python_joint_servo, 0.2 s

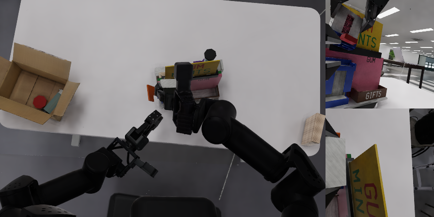R joints -42 -23 61 -99 -94 31 -60, 476 43 233, 57 28 -77, 22 -96 -18, 65. L joints -10 39 -65 -87 -46 10 40, 390 73 154, 83 -56 5, -5 -16 -99, 28. Camera 130 17 1420, 22 3 -97, 14 -99 0
right.servo_j([-0.739, -0.396, 1.071, -1.733, -1.646, 0.548, -1.052])
right.gripper.move(0.065)
left.servo_j([-0.169, 0.688, -1.129, -1.521, -0.811, 0.183, 0.699])
left.gripper.move(0.028)

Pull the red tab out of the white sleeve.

right.servo_j([-0.743, -0.393, 1.095, -1.720, -1.600, 0.546, -1.041])
right.gripper.move(0.023)
left.servo_j([-0.185, 0.665, -1.142, -1.500, -0.844, 0.216, 0.675])
